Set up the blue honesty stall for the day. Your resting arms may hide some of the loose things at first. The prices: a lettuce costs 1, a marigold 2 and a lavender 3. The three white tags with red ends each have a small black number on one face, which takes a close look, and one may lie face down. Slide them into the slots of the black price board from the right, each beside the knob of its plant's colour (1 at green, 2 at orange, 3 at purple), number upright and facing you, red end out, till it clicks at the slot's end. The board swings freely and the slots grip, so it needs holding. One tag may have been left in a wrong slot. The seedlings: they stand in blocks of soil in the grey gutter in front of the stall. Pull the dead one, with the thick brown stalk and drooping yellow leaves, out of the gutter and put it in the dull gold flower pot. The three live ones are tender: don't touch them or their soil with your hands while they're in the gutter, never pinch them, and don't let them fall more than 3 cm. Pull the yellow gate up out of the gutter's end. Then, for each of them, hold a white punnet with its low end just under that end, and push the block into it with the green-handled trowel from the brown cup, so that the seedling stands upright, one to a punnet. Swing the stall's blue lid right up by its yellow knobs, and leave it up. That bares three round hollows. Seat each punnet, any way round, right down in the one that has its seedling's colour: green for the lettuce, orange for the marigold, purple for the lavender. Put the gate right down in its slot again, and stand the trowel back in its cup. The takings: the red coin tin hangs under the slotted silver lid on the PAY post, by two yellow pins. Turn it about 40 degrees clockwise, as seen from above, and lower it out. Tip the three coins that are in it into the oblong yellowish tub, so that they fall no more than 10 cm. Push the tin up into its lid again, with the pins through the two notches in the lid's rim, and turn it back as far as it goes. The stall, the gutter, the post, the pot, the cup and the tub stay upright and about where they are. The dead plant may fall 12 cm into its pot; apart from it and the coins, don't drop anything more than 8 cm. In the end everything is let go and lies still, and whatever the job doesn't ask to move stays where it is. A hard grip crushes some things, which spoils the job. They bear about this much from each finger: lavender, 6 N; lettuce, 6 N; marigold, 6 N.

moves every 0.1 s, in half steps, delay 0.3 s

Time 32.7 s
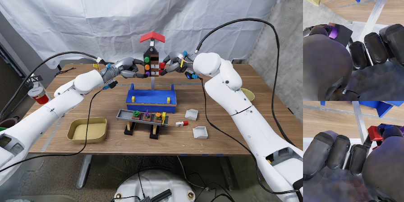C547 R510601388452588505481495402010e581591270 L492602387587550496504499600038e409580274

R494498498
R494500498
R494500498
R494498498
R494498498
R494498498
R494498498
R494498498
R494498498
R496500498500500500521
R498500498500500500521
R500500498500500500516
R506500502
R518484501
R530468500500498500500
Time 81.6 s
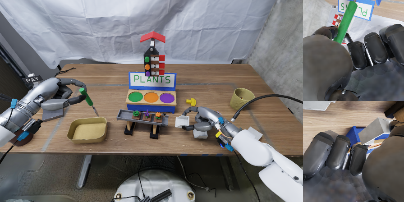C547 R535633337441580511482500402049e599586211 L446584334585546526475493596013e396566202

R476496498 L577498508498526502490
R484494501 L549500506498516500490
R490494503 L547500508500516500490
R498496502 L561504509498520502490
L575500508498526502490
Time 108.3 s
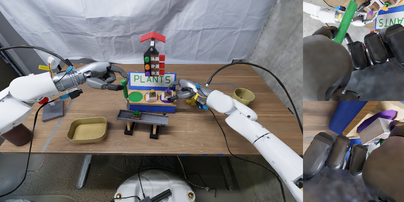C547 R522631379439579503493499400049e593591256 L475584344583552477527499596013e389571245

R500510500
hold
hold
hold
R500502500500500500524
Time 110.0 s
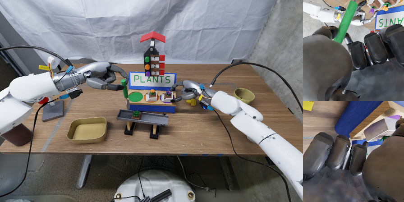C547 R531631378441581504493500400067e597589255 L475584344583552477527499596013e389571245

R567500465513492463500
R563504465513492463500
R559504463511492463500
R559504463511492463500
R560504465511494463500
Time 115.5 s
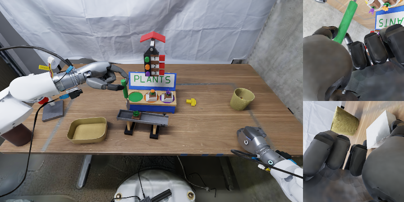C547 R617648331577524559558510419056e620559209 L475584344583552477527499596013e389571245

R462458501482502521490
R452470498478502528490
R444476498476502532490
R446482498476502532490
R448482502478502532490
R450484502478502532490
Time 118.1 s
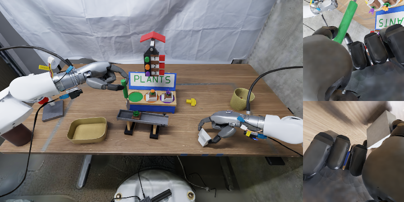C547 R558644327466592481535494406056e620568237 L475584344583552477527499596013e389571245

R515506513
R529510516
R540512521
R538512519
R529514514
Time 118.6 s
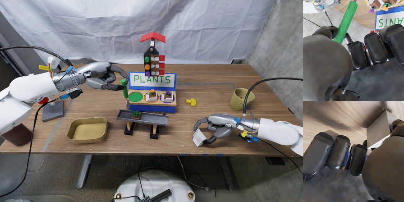C547 R557646329456587477534493406056e616573242 L475584344583552477527499596013e389571245

R525520508
R522524504
R524528504
R524528500496502496490
R524534496494502494490
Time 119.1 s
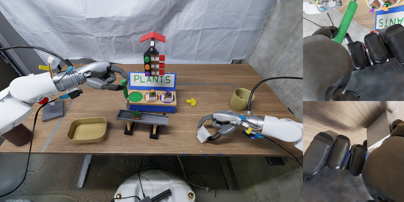C547 R562646333454586479535496406056e615575248 L475584344583552477527499596013e389571245

R524538494493502492490
R522538494493500492490
R517538491494500494490
R509532487494498496490
R503524484496498496490
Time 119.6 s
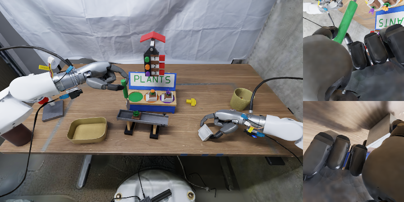C547 R566648336454586480534496406056e613576251 L475584344583552477527499596013e389571245

R499520484496498496490
R499518484496498496490
R501518484496498496490
R503518484496498496490
R503518484496498496490
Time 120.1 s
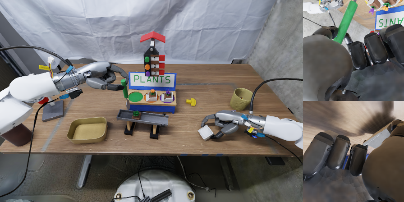C547 R567650336454587480534496406056e612576254 L475584344583552477527499596013e389571245

R503518484496498496490
R503518484496498496490
R503518484496498496490
R503518484496498496490
R503518484496498496490
R503518484496498496490
R503518488496498496508
R501516490
R501514492
R502514496
R502514494496500498519
R502514494496500498519
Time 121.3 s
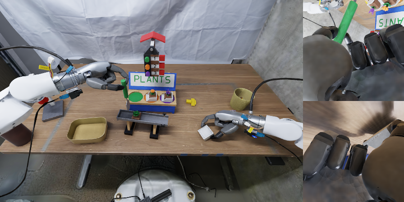C547 R567650336455587479534495406056e612576254 L475584344583552477527499596013e389571245

R502510494496500498510
hold
hold
hold
hold
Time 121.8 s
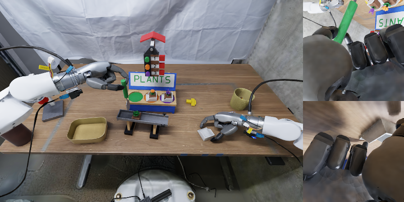C547 R567652336456587477534493406069e613576253 L475584344583552477527499596013e389571245

R500464498502506500500
R500430498502514498500
R499448486502524496500
R496490476500532494500
R496510470500536496500
R496508472500536496500e515466415
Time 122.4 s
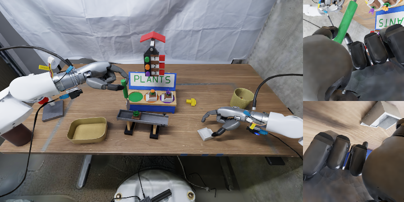C547 R567642338454588485523495403069e617571243 L475584344583552477527499596013e389571245

R496508476500536498500e508472421
R494508476500536498500
R492506481500538496500
R493502483502538498500
R493500485502538498500
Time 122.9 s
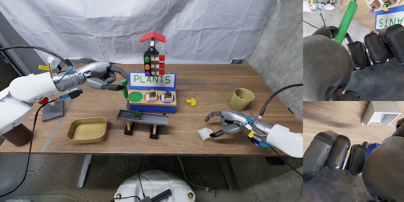C547 R567643336455589501490496401069e620565222 L475584344583552477527499596013e389571245

R495502486502540498500
R491500489502540500500
R489502487502538500500
R489500489502538498500
R489500491502538500500
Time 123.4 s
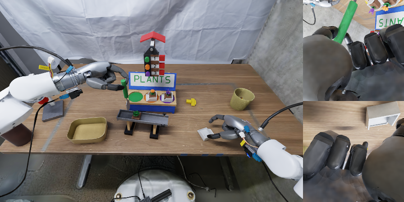C547 R567643334462591518456500410069e613570208 L475584344583552477527499596013e389571245

R488498495504538500500
R490498495504538500500
R488498495504538500500
R488500497504540500500
R486500499504540500500
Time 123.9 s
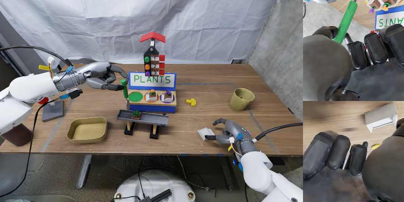C547 R568644332474591531429504430069e599580201 L475584344583552477527499596013e389571245

R486500499502538500500
R488502497502538500500
R490502499504538500500
R490504499502522502500
R492504501500508502500
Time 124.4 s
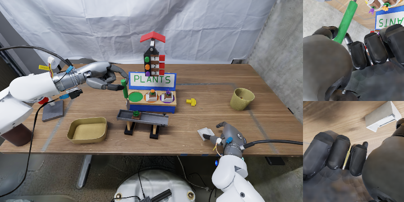C547 R567643330490591541410509458069e580592202 L475584344583552477527499596013e389571245

hold
hold
hold
hold
R496508500500504500500
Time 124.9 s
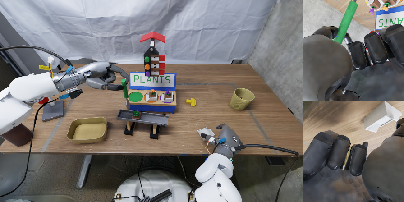C547 R566644330493590543406508467069e569595204 L475584344583552477527499596013e389571245

R490516503500506500500
R490524503
R494524502
R500524500e473500494
R502524500e471500492
R500522494498502500461
R502512494498502500461
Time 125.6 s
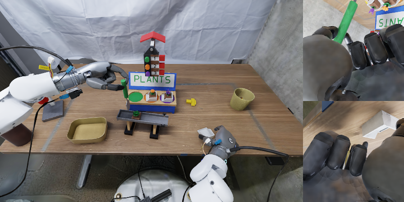C547 R565648331495590544405509470069e565596205 L475584344583552477527499596013e389571245

R502502498500502500485
R502502498500500500485
R502502498498500500485
R502478498498484500490
R500454498500468500490
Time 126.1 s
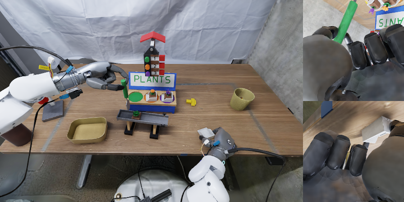C547 R564650331495590543405509471049e565595203 L475584344583552477527499596013e389571245

R496442500502460498490
R490450501502460498490
R476462502500460498490
R466472501500460498490
R456478503500460500490
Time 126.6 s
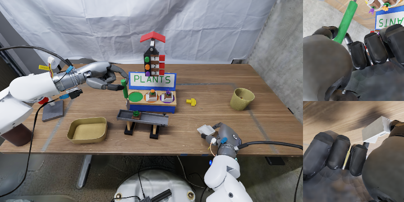C547 R563642331484590540415508448049e580591201 L475584344583552477527499596013e389571245

R454482504500460498490
R454482506502460498490
R454482506502460498490
R456484505500460498490
R456484505500460498490
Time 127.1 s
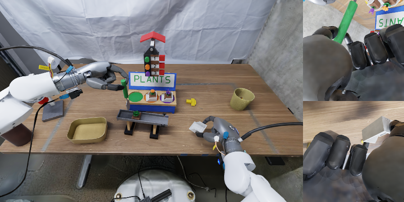C547 R551636332471590532438508422049e598583203 L475584344583552477527499596013e389571245

R458484507500462498490
R463484509502466498490
R475488510502476498490
R479492508502486498490
R479494508500490500490
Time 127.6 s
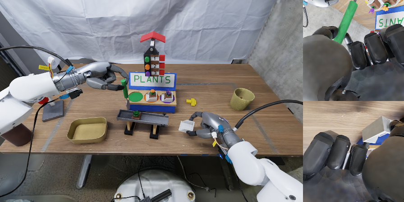C547 R540633333462590521466508406049e609576210 L475584344583552477527499596013e389571245

R476496504500490500490
R482496503500492500490
R484496503500494500490
R484498503500494500490
R482498503502494500490
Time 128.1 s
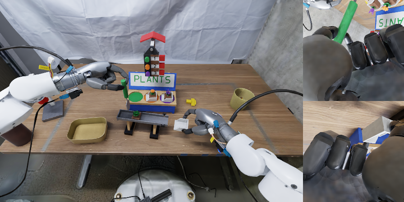C547 R535632334461590517475508403049e612576215 L475584344583552477527499596013e389571245

R484498501500494500490
R492498501
hold
hold
hold
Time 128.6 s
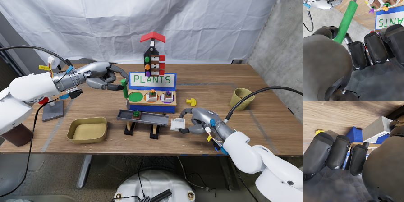C547 R532632334460590516479508403049e612576217 L475584344583552477527499596013e389571244

R484498505500496500490 L502530502500496500490
R469498508498492502490 L502560502500490500490
R469498508498492502490 L502562498498492500490
R484494505 L502552494
R496492502 L500544498
R498494500 L510530499
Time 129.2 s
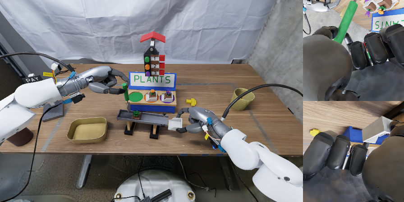C547 R528631335459590513483507402049e612577219 L475592344583552481523499597013e391573243

L520512498
L542500495500500496490
L559498489
L567498485500502494490
L569496485500502494490
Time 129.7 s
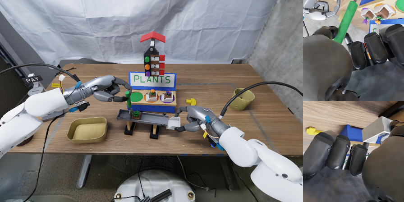C547 R527631336459590513483507402049e611578220 L478598344584552482522499598013e394577242

L569498487500500494490
L569496487500500494490
L569496485500502494490
L567498485500502494490
L565496487500502494490
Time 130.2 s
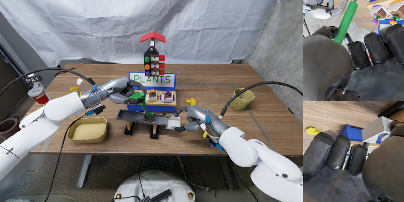C547 R527631336459590513483507402049e611578220 L494598341586548481522499598013e398581242

L563498487498500494490
L549496490
L537496491
L528496496502502498490
L528496494
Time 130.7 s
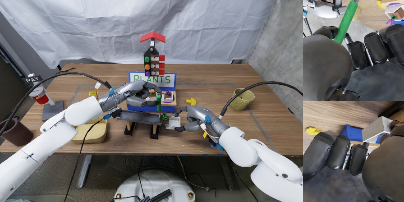C547 R527631336459590513483507402049e611578220 L508598338588544481522499598013e403586242

L528498494500500498490
L528500496
L514488497
L498480500
L488464503
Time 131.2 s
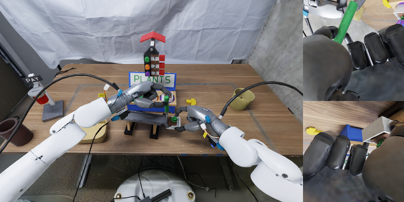C547 R527631336459590513483507402049e611578220 L515598337588543481522499598013e406588243

L486460503500500504490
L490460503
L492466503502500504490
L494472502
L494476500502500504490
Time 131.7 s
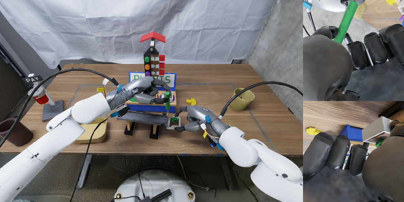C547 R527631336459590513483507402049e611578220 L514591337588544480523500597013e405587243

L494480500
L494482502
L496482502
L496482502502500504490
L496486502
